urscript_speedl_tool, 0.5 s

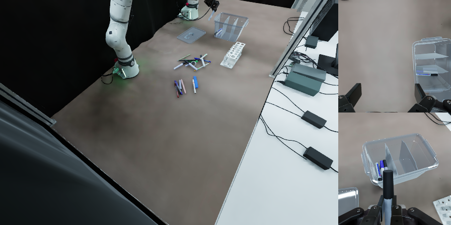R 330 576 1363, 51 81 29, 61 -10 -79, 15. L 670 384 1560, 3 100 6, -61 7 -79, 88. Camera 862, -5 83 55, 100 6 0

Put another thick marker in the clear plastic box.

speedl(in_tool([0.121, -0.048, 0.178, -0.07, 0.19, -0.24]), a=5) # right
rq_move(255) # right
speedl(in_tool([0.000, 0.000, 0.000, 0.00, 0.00, 0.00]), a=5) # left
rq_move(0) # left
